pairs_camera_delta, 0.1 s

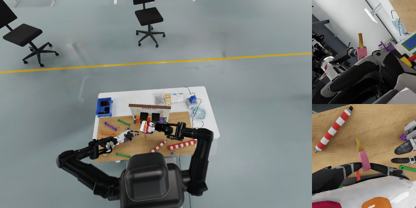R -82 224 1098, -10 54 84, -98 -19 1, 10, tips -24 128 186, -25 162 193, -32 130 140, -50 131 137, -69 135 136. L -137 225 1093, 98 -17 7, -10 -21 97, 34, tips 25 120 190, 26 174 196, 33 132 138, 50 134 137, 68 137 134. Camera 1314, 0 -49 -87

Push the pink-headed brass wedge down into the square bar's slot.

R: position x=+0 y=+0 z=+0 grip=-10 index index_x=+0 index_y=+0 index_z=+0 | L: position x=+22 y=+4 z=+1 rotation rx=-0.4 ry=+1.2 rz=-0.8 grip=-2 thumb thumb_x=+0 thumb_y=+0 thumb_z=+0 index index_x=+0 index_y=+0 index_z=+0
